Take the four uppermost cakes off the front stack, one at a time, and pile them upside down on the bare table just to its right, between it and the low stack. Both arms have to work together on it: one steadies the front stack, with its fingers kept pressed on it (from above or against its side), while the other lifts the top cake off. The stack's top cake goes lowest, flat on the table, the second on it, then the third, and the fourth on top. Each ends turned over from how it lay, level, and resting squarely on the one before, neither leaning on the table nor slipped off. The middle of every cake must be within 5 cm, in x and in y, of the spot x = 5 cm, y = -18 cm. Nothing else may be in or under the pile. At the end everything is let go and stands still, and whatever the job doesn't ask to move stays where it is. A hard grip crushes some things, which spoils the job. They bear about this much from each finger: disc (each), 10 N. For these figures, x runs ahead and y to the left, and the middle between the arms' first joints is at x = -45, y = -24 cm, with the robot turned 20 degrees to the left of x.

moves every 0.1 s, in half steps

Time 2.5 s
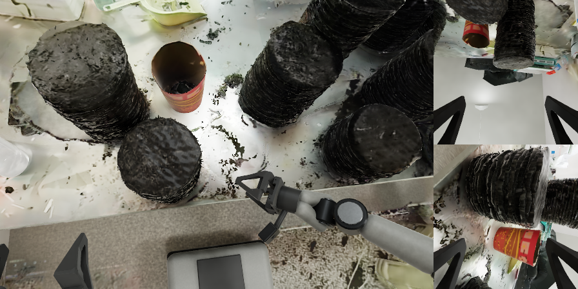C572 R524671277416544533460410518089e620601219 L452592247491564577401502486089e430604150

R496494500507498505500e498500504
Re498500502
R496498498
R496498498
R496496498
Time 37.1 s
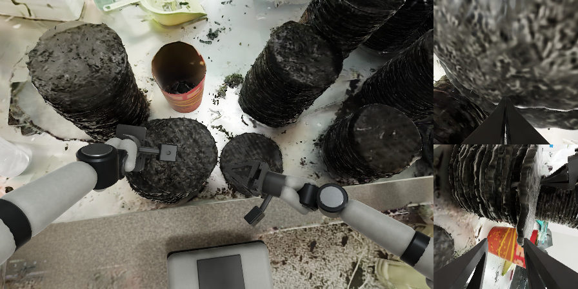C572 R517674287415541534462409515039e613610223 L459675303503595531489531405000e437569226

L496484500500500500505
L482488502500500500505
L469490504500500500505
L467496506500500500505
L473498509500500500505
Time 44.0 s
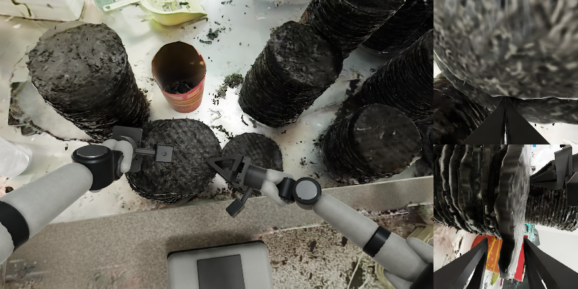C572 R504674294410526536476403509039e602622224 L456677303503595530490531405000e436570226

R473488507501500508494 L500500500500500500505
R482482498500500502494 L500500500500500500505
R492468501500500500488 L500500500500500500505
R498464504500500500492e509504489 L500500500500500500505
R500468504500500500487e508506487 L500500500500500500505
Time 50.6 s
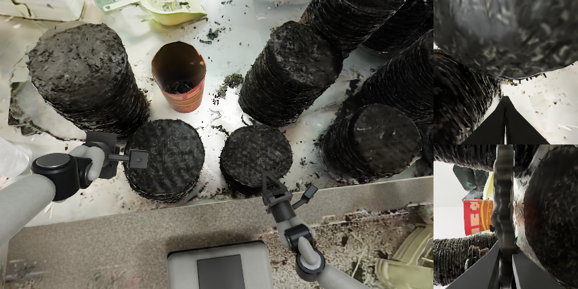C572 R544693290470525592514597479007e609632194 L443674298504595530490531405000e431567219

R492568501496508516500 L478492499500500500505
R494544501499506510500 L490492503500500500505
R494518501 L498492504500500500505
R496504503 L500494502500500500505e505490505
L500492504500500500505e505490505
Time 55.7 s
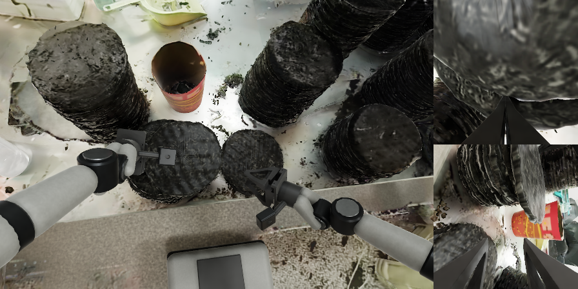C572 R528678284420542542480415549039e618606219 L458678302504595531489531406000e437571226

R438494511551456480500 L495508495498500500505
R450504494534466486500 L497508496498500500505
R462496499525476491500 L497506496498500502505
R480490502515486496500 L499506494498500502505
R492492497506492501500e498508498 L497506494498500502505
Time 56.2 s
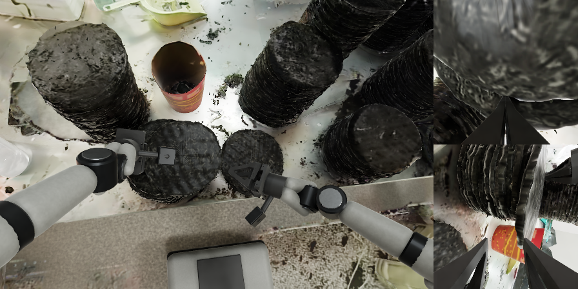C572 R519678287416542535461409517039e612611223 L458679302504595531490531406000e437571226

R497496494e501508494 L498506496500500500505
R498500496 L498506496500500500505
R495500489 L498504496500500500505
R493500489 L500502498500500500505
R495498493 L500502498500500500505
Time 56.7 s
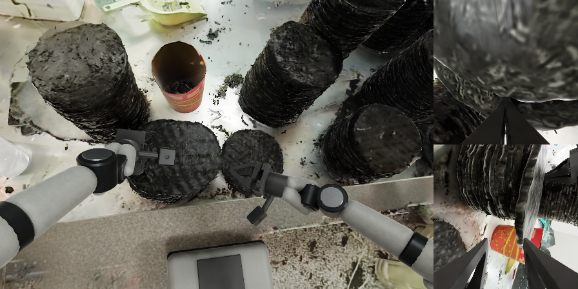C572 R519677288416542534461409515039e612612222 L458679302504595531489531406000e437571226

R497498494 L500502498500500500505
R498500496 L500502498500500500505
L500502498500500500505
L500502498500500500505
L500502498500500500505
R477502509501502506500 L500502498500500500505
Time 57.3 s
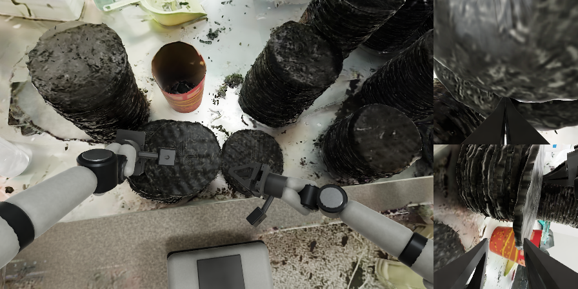C572 R519677287415541534461409515039e612612222 L458679302504595531489531406000e436571226

R453502519504500515500 L500502498498500500505
R433502524508500521500 L500502498498500500505
R432498532510502521500 L500500502500500500505
R440494527506502519500e444560493 L500500502500500500505
R451492520504500515500e453554488 L498498502500498500505
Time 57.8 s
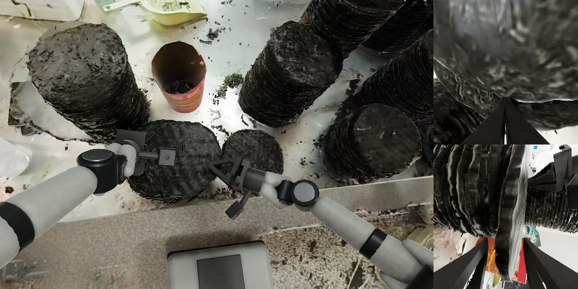C572 R504677292410525535476403509039e601624223 L458679301504595531489531406000e436572226

R472488513503502508494 L498498502500498500505
R485484504500502502494 L498498502500500500505
R495470505500502500488 L500498502500500500505
R501464508500502498492e512502487 L500500500500500500505
R501468508498502498487e510506485 L500500500500500500505
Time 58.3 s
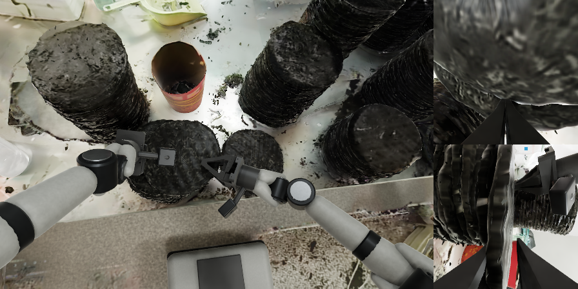C572 R500671293409522535479403507022e599627221 L458679301504595531489531406000e436572226

R503472508498502500492 L500500500500500500505
R504490502498500500488 L500500500500500500505
R504498502498502500493 L500500500500500500505
R503500504 L500500500500500500505
R505502505 L500500500500500500505
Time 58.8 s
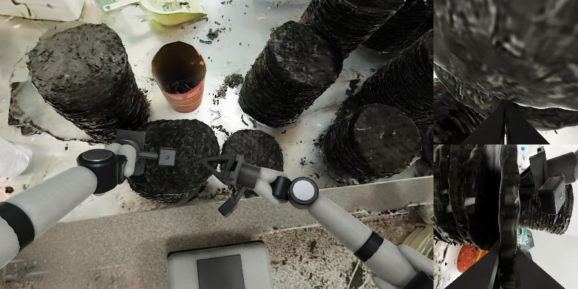C572 R500668292409522535479403508008e600628220 L458679302504595531489531406000e436572226

R503500506 L500500500500500500505
R503498506 L500500500500500500505
R503500506 L500500500500500500505
R503498506 L500500500500500500505
R503500504 L500500500500500500505
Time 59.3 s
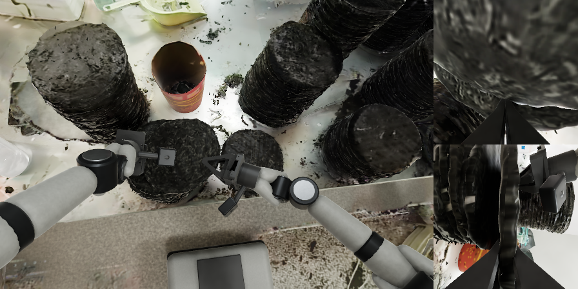C572 R500668293409523535479403509008e600628220 L458679302504595531489531406000e436572226

L500500500500500500505
L500500500500500500505
L500500500500500500505
R523490497 L500500500500500500505
R543482493 L500500500500500500505
R584468486500504500500 L500500500500500500505
R610460475498506500500 L500500500500500500505
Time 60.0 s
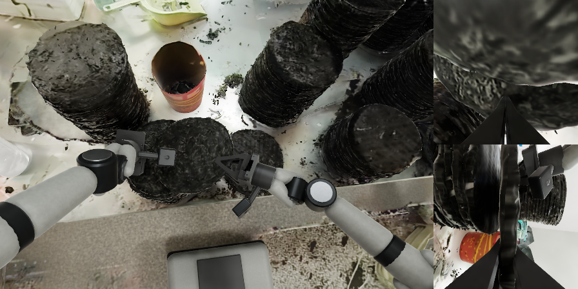C572 R511663291410523537480403510008e609622217 L458679302504595531489531406000e436572226

R629472467490514503500e589436442 L500500500500500500505
R633492467481520504500e580434439 L500500500500500500505
R609510461462528514500 L500500500500500500505
R588514458447532520500 L500500500500500500505
R568506470447534526500 L500500500500500500505
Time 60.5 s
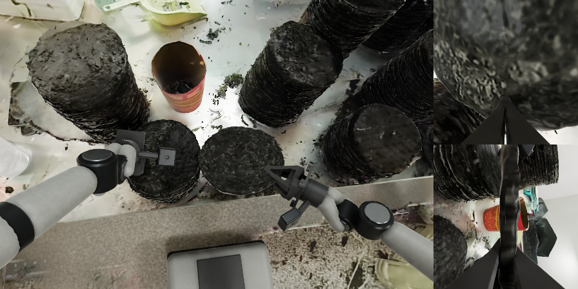C572 R537660286417525550493407535008e625606207 L458679302504595531489531406000e436572226

R553502474448534528500 L500500500500500500505
R545504479448534530500 L500500500500500500505
R537504478448532532500 L500500500500500500505
R530502485450534534500 L500500500500500500505
R524500487451534537500 L500500500500500500505
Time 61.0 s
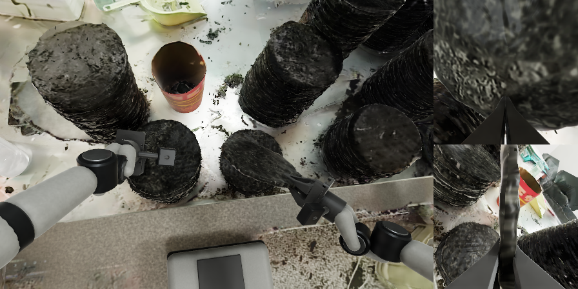C572 R548660282428530562536440571008e629593206 L458679302504595531489531406000e436572226

R511498491455534539500 L500500500500500500505
R506498497457534541500 L500500500500500500505
R498500500458534545500 L500498500500500500505
R495500505462534546500 L500496500500500500505
R493506507462534548500 L500494500500500500505
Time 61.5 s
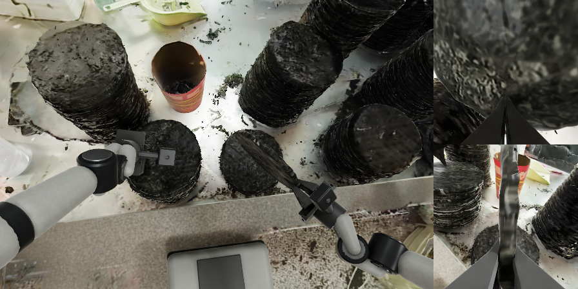C572 R550662282437531571572488568008e629594205 L458679302504595531489531406000e436571226

R489510509462534550500 L500492500500500500505
R491518509464532552500 L500490500500500500505
R491522509464532552500 L500490500500500500505
R495528509464532552500 L500488500500500500505
R493528511465532554500 L500486500500500502505
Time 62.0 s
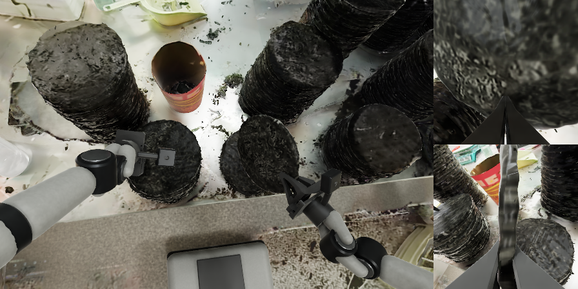C572 R549665285445530578582537543008e627602204 L458679301504595530489531405000e436571226

R493532511469532555500 L500478502500500502505
R491534511469534555500 L500472504500500500505
R491534509471534555500 L485474506502500500505
R490530513475536555500 L471482503502500500505
R490534513477536556500e468558484 L462490499502500500505
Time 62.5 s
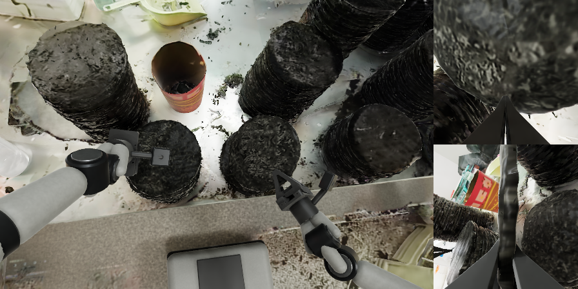C572 R547674288457527586557582502008e621617199 L454676300503596529490530405000e435569224

R485540510479536558500e462562481 L460490501502502500505
R483556510481536558500 L455490503502502500505
R479572508481536560500 L453488504504500500505
R486588502485528543500 L459486505504500500505
R486592498491516527500 L467486506502502498505
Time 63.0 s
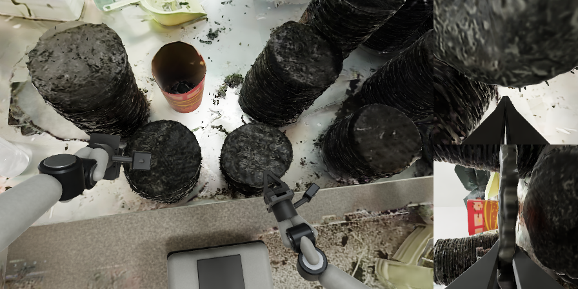C572 R544688291469524592515597480008e610632193 L444677298503596529491529405000e432569220

R490572499494510515500 L481486510502502500505
R496546502497506508500 L491486511504502500505
R492516503 L501488510504502500505
R496504503 L503488510504502500505e505490505
R500500502 L503488510504502500505e507488507
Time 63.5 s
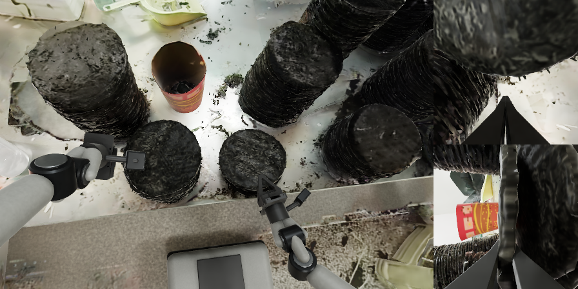C572 R543699290472525592508597476008e604637192 L441676298503596529490529405000e431569220

L503488510504502500505
L505490509502502498505
L503496504502500500505
L502498502500500500505
L498498502500500500505
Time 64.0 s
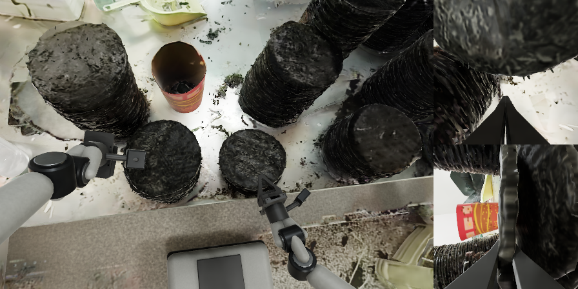C572 R543699290472525593507597476008e604637192 L442675299504595530490530405000e432568220

L498498500500500500505
L500500500500500500505
L500500500500500500505
L498500500500500500505
L500502498500500500505
R500500500502500500516 L502500504500500500505
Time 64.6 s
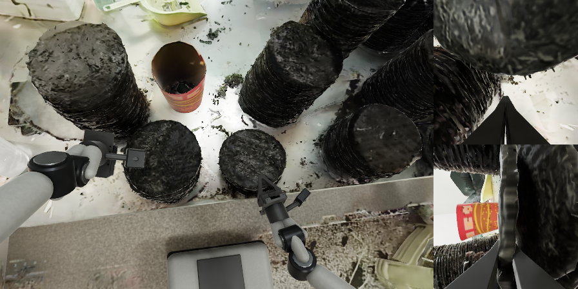C572 R543699290472525593507597476011e604637192 L442675299504595530489530405000e432568220

R500500500500500500516 L501498512500500500505
R500508500484500496518 L502500514500500500505
R500514502471500490510 L506502515500500500505
R499510506465500490513 L507518505498500500505
R497510506463500490509 L504528498498500500505
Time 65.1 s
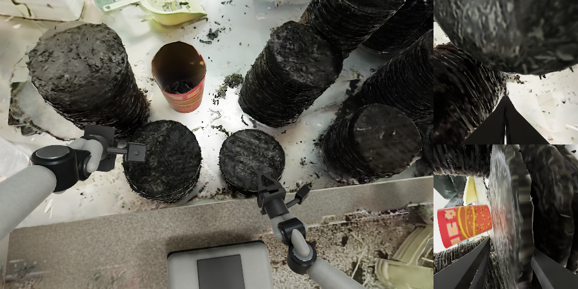C572 R543702291474544586513590458037e604636195 L441675302502595531490531406000e433569222

R500514496465500490505e503490527 L503532494498500500505
R499512488469500490500 L505528495498502498505
R503508474482500496500 L508514501500502498505
R504500464 L510506503500502500505
R511502455 L516502504500500500505
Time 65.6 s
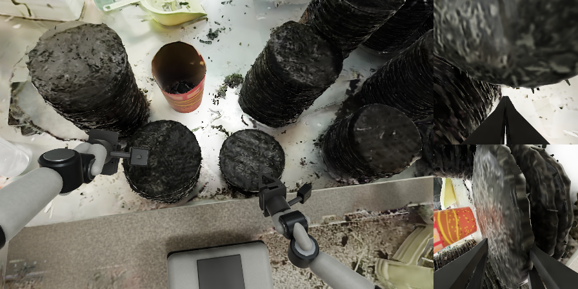C572 R545703288477558578517582445039e607633198 L443680301503596529490530405000e434572223

R515508443e528478483 L520500502502500500505
R510478449505484489500e546454501 L520502498500500500505
R509446461513468473500 L525502497500500500505
R513428479523454460500 L524500499500500500505
R513430490527450457500 L524502499500500500505
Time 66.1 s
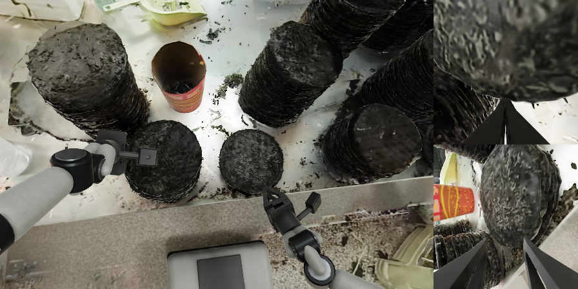C572 R546693278469554578543581461039e617622200 L447680301504595530490530405000e435572224

R509450493528448455500 L522502499500500500505
R503466494526448453500e523434541 L524500499502500500505
R503470504528450453500e515440542 L525502497500500500505
R507470511532450453500 L524500499500500500505
R508472517534452454500 L524500501500502502505
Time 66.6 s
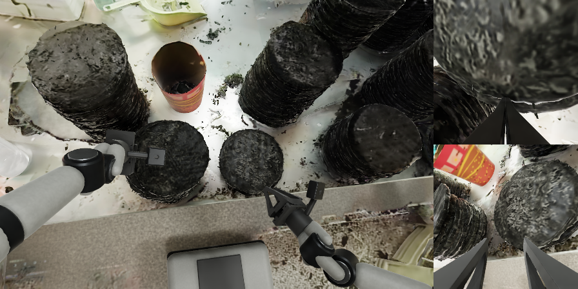C572 R546684278456549575577564504039e622608207 L452680301504595530490530405000e436571225

R503482504532452453500 L523502497500502502505
R504488502532454453500 L524500499500500500505
R503486506536454454500 L525500497500500500505
R503490506537454456500 L524500499502500500505
R502494504537454456500 L523502497500500500505
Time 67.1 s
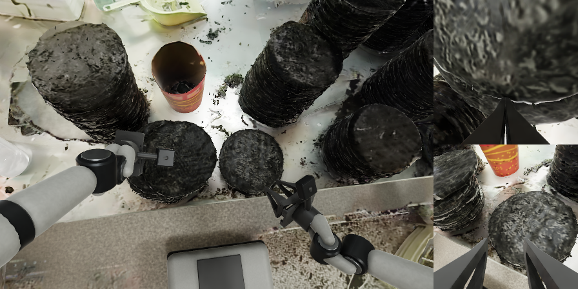C572 R545680280443546569581517556039e623601211 L458679301503595530490530405000e437571227

R500498500537454458500 L522502499500500500505
R494498499539454460500 L525502497500500500505
R490502499539454460500 L517504496500500500505
R486504500541454461500 L508506497500500500505
R475502503543454463500 L492504497500500500505
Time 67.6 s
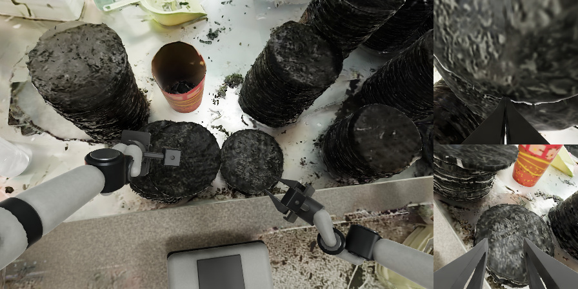C572 R544679281433544560550466580039e622599214 L461679301503595530490530405000e438571227

R471502505544454465500e494518503 L486502498500500500505
R463502504544454467500e494524501 L482502500500500500505
R463504506544456467500 L480502500500500500505
R452508498544454471500 L488506503500502500505
R453506506548456471500 L494512501500502500505
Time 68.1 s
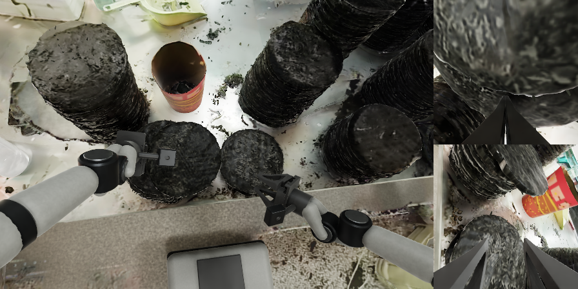C572 R536680282425543549507430571039e620604216 L458680301504595530490531405000e437571227

R446498512551454474500 L498514500500502500505
R440492513551454476500e476536513 L500516496498500500505
R442494515551456476500e474538513 L502510498500500502505
R442500511549458480500 L502506498500502502505
R450508494532466486500 L500506496500502500505
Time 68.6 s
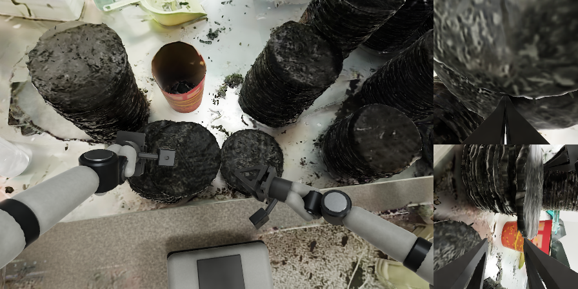C572 R522680286417542536465410526039e613611221 L457681301503595530490531405000e438572227

R466500502523478491500 L502506496500500500505
R481492504514488498500 L502504498500500500505
R496498500504496500500e498510496 L500506496498500500505
R498500496e501510492 L500504496498500500505
R499502494 L500504496500500500505
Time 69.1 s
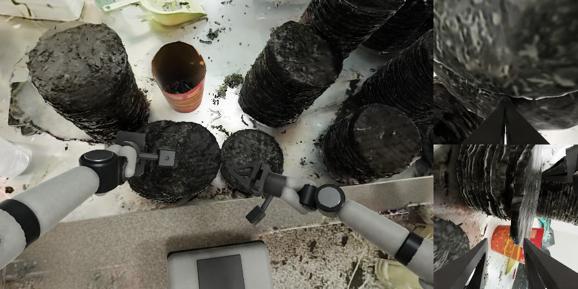C572 R519679288415541535462409515039e611613222 L457682301503595531490531405000e438572227

R497504490 L500502498500500500505
R497504490 L500502498498500500505
R497502494 L500502496498500500505
R498502496 L500502498500500500505
R500504496 L502500500500500500505
